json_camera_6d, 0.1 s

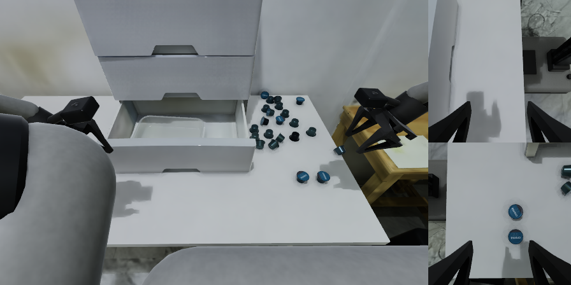R 342 -4 509, -51 61 61, -1 -71 70, 55. L -228 35 429, 62 54 57, 1 71 -70, 56. Base. Camera 589, 0 -70 -72
{"right": {"position": [0.342, -0.004, 0.509], "rotation": [-0.862, -0.352, -0.365, -0.006, -0.713, 0.701], "gripper": 0.055}, "left": {"position": [-0.228, 0.035, 0.429], "rotation": [0.786, -0.441, -0.434, 0.013, 0.713, -0.701], "gripper": 0.056}, "base": [0.000, 0.000, 0.000]}

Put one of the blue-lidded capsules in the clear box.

{"right": {"position": [0.342, -0.004, 0.509], "rotation": [-0.861, -0.353, -0.366, -0.006, -0.713, 0.701], "gripper": 0.055}, "left": {"position": [-0.228, 0.035, 0.429], "rotation": [0.785, -0.441, -0.434, 0.013, 0.713, -0.701], "gripper": 0.056}, "base": [0.010, 0.002, 0.000]}
